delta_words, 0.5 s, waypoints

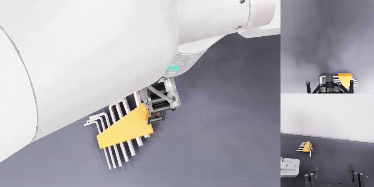R 221 560 157, -14 58 80, 99 1 17, 70. L -40 696 119, -21 98 -6, 27 0 -96, 0. Camera 718, -6 99 15, 100 6 0

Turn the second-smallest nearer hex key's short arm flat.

L left 21 up 5 near 6 tipaway 0
